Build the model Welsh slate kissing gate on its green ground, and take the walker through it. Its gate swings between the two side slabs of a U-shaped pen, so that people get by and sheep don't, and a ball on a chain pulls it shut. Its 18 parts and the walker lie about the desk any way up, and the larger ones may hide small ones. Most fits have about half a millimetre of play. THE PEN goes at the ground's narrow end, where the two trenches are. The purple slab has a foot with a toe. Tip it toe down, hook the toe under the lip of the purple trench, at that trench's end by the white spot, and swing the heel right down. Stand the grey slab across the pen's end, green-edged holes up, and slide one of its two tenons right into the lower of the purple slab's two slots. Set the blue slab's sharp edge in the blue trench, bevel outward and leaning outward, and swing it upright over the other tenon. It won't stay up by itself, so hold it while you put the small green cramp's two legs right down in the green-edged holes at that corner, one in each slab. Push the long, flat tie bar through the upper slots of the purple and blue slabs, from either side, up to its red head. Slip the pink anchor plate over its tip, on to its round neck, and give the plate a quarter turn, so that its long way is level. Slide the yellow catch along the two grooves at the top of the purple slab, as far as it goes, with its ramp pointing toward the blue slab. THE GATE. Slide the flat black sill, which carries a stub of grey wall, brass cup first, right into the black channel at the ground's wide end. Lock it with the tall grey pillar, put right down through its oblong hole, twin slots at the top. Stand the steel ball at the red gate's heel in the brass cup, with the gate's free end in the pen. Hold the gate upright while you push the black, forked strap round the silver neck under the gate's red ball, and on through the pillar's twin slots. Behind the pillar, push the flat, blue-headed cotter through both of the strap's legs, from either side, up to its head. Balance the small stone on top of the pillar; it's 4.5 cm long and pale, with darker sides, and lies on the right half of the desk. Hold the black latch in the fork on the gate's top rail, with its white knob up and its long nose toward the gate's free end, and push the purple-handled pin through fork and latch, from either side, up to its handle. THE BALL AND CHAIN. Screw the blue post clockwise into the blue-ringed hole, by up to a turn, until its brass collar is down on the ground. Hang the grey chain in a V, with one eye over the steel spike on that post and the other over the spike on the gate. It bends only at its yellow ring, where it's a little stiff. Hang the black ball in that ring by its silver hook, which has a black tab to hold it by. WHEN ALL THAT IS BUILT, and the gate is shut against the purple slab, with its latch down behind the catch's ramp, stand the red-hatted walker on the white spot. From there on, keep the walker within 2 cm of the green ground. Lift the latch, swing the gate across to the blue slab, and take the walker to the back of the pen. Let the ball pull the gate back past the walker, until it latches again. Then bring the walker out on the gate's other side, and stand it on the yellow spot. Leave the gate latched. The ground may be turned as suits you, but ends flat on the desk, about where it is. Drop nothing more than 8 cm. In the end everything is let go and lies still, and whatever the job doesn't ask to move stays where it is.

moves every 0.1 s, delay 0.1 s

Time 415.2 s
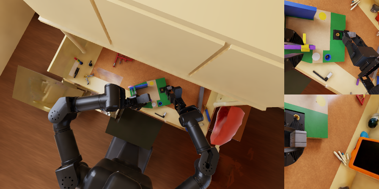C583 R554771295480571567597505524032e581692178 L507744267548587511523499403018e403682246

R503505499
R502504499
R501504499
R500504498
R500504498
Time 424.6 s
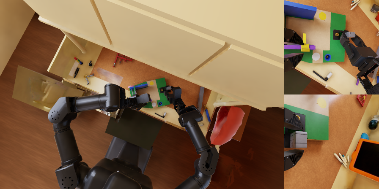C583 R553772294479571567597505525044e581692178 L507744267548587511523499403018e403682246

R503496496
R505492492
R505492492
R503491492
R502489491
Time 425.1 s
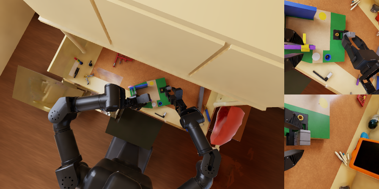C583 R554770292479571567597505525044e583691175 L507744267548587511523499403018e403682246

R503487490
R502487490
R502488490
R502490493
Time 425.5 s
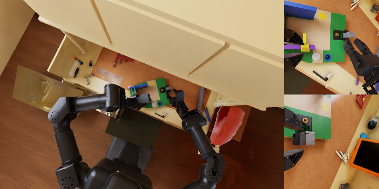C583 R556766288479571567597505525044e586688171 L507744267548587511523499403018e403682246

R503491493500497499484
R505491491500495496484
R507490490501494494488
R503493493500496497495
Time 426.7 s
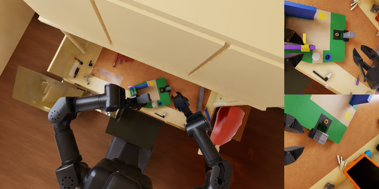C583 R564761280482577561577472558029e590679167 L507744267548587511523499403018e403682246

R512501493501488488500
R513502492500488488500
R509501495500493492500
R508501495500493493500
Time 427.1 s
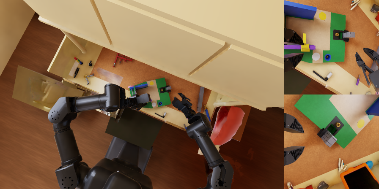C583 R569762278486579559560459569029e590676166 L507744267548587511523499403018e403682246

R511501494501490491500
R511501495500493492500
R510501494500493492500
R511500494501491491500
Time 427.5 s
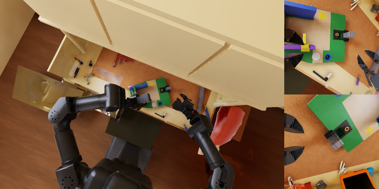C583 R573762276489581558546452575029e591675164 L507744267548587511523499403018e403682246

R511502494500492493500
R512502493500492492500
R514501494500492491500
R513501494500493492500
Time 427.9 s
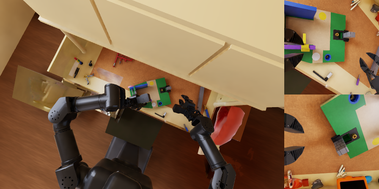C583 R577763274491581557529447580029e591673163 L507744267548587511523499403018e403682246

R512501494500492492500
R514501493500491491500
R515501494501492491500
R515500493501493492500
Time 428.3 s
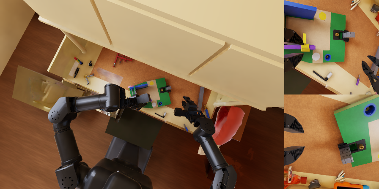C583 R582764271495582557511444582029e592672161 L507744267548587511523499403018e403682246

R515500493500492492500
R515500494500492491500
R515500494500492491500e504501493
R515500493501492492500e504502492
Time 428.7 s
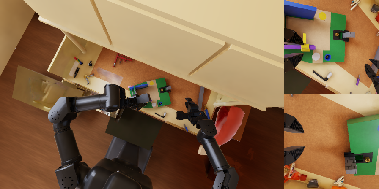C583 R587764269498582557493443582029e592671160 L507744267548587511523499403018e403682246

R514501493501493492500
R514501492500492491500
R513499493500491491500
R515500494501493492500
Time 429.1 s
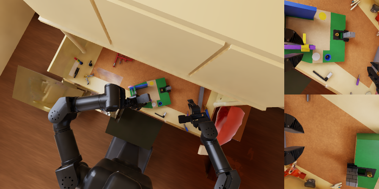C583 R592765266501582557475445580029e593671157 L507744267548587511523499403018e403682246

R515500494501493492500
R514500493500491491500
R513499494500492492500
R514499494501492491500
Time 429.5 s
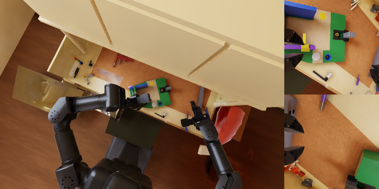C583 R597765264504581558458449575029e594669156 L507744267548587511523499403018e403682246

R515499493501491490500
R512500493500493492500
R511500494501492492500
R512499493501490490500
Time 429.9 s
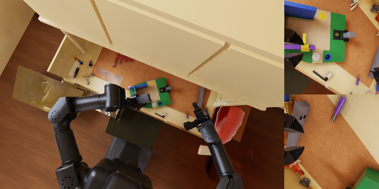C583 R603765261508580560442455568029e594668154 L507744267548587511523499403018e403682246

R510500493500493493500
R508500495500493493500
R510500494501491490500
R508500495500492492500
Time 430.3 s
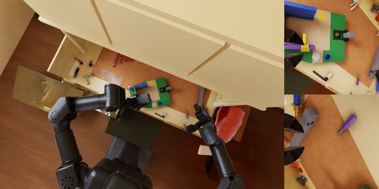C583 R607765259511578562429463559029e594667153 L507744267548587511523499403018e403682246

R507500496500492493500
R509499497501491491500
R508500496501493492500
R506500497500493492500
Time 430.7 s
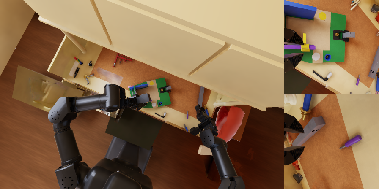C583 R610766258512576564418472549029e594666152 L507744267548587511523499403018e403682246

R506501497500492491500
R505500498501492492500e502501496
R504501498501491492500
R504502499501492492500
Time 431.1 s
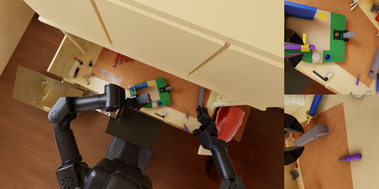C583 R613766257514574566409484539029e594666152 L507744267548587511523499403018e403682246

R503503498500493493500
R500502499500495496500
R501501500500496496500
R501501501500495495500
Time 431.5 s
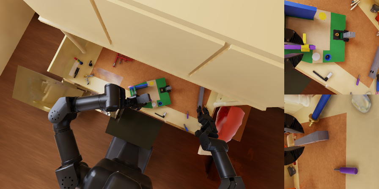C583 R615767256515572567405492530029e594666152 L507744267548587511523499403018e403682246

R501502501500494495500
R502502501500495495500
R502502500500497497500
R501502501
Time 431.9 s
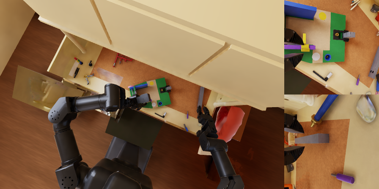C583 R615767257515571568403499523029e594666152 L507744267548587511523499403018e403682246

R502502501
R501502502501499499500
R501502502
R501503501
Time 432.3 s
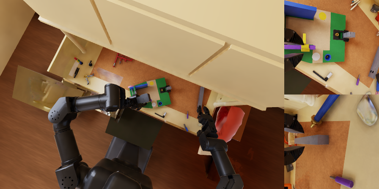C583 R616768257515571569402500521029e594666153 L507744267548587511523499403018e403682246

R501502502500500499500
R500501503
R500501503500499499500
R501502502
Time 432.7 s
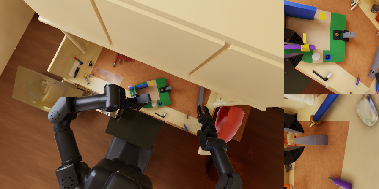C583 R616769258515571569402501521029e594667154 L507744267548587511523499403018e403682246

R501502501
hold
hold
hold
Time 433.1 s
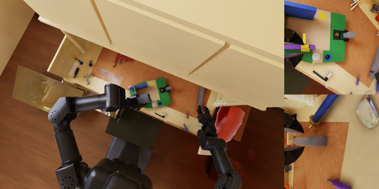C583 R616769258515571569402501521029e594667155 L507744267548587511523499403018e403682246

hold
R500503506
R501507509
R501508509
R502506505
R501505506
